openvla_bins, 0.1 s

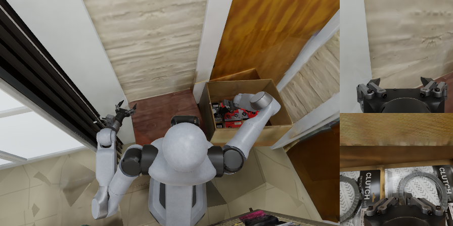R 354 34 1480, -48 39 78, 0 -89 45, 13. L -260 -71 1175, 29 -69 67, 96 24 -17, 90. Camera 1165, -2 -45 -89

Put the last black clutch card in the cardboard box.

128 128 128 128 128 130 123 128 128 128 128 128 128 255
